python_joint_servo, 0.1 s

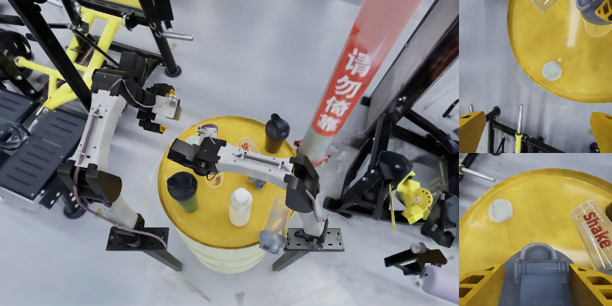R joints 69 113 105 -67 40 65, 251 51 195, 66 -4 -75, -4 -100 3, 54. L joints -10 96 112 -84 22 95, 336 185 302, 28 -43 -86, -88 25 -41, 93. Camera -199 -17 986, 49 0 -87, 0 -100 0
right.servo_j([1.203, 1.973, 1.825, -1.168, 0.695, 1.141])
right.gripper.move(0.054)
left.servo_j([-0.183, 1.673, 1.948, -1.460, 0.384, 1.662])
left.gripper.move(0.093)

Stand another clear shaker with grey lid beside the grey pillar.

right.servo_j([1.195, 1.955, 1.807, -1.164, 0.682, 1.130])
right.gripper.move(0.053)
left.gripper.move(0.094)
